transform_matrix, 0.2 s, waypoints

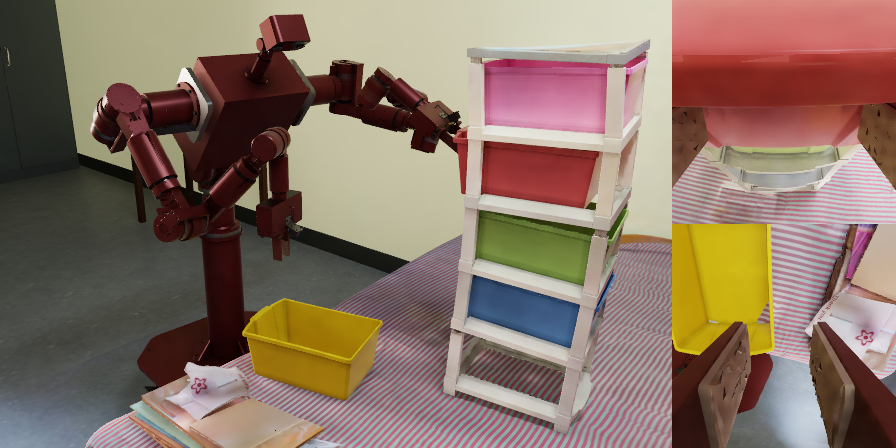R 374 -164 412, 0 0 -100, 38 -93 0, 26. L 576 274 649, 80 22 -56, 27 -96 0, 70. Camera 1510 -999 1000, -70 63 -34, 67 75 0
right matrix: 0.926 0.378 -0.004 0.374 0.378 -0.926 0.002 -0.164 -0.003 -0.003 -1.000 0.412; gripper: 0.026
left matrix: 0.537 0.268 0.800 0.576 0.153 -0.963 0.220 0.274 0.829 0.004 -0.559 0.649; gripper: 0.070

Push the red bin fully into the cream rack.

left matrix: 0.535 0.269 0.801 0.589 0.153 -0.963 0.222 0.278 0.831 0.004 -0.556 0.649
